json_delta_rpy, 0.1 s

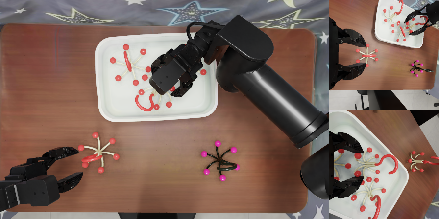R 332 -21 73, -31 32 -90, 72 69 0, 70. L 114 216 169, 9 -46 -88, -98 -19 0, 50. Camera 281 -3 867, -4 -2 -100, 0 -100 2

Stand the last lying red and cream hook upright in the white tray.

{"right": {"position": {"x": 1.7, "y": -2.0, "z": -3.2}, "rotation": {"roll": -2.2, "pitch": -2.2, "yaw": 0.1}, "grip": 0.60}}
